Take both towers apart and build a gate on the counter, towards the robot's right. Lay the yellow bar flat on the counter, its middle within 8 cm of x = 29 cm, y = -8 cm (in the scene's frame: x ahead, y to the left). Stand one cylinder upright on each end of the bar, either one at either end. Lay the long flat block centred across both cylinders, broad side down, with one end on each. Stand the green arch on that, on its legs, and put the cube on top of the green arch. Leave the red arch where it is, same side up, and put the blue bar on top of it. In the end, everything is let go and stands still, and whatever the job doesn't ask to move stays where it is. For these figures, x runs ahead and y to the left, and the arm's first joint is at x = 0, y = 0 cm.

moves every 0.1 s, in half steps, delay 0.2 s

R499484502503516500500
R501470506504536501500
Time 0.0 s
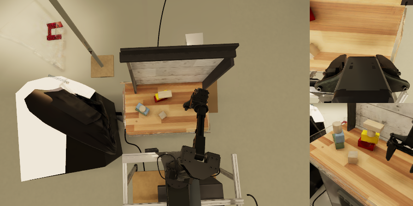C581 R545712276499598481400497491052

R491466508504538501500
R481466510506534499500
R477468515504534498500
R475472515504534498500
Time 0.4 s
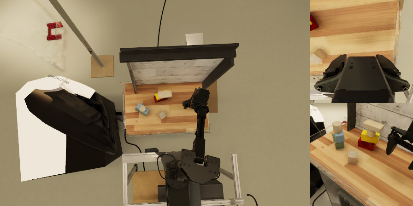C581 R544707277496599484401498515052

R469476516506532499500
R469478516504532501500
R469478516503534500500
R467482515501534498500
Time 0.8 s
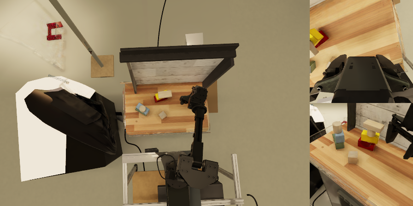C581 R539703279494599489408498539052

R466482519504532498500
R465484523507532498500
R468486520505532497500
R469488519504532495500
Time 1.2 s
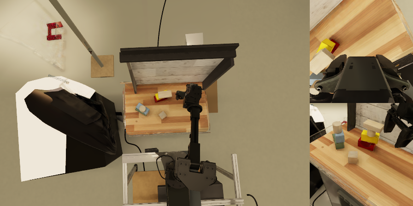C581 R533700282494600493421500562052

R469492519504532495500
R466498519501532496500
R465498518500532497500
R466496519503530497500
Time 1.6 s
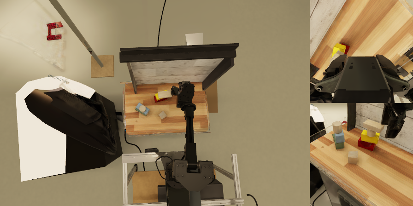C581 R526698285494600496440499580052

R468498517502532494500
R470500517501530496500
R479502513500516497500
R484504510500514497500
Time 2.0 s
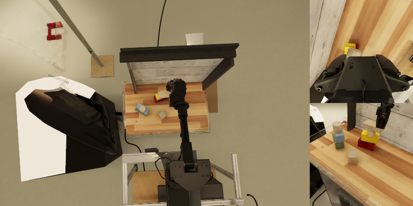C581 R519696288496600500461498592052

R485506511500518497500
R485506511498516496500
R487504510498514496500
R488508508498518496500
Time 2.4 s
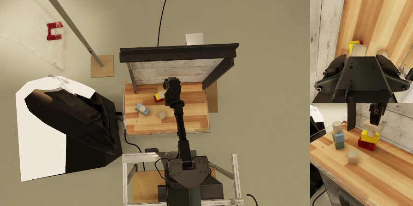C581 R516697290497600501472499596052

R491510508501522496500
R492512506499522494500
R495508503500512497500
R497506503
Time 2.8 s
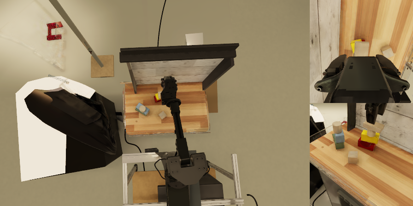C581 R514698291499600501485499599052

R502504504
R500504503
R500504503
R500504503
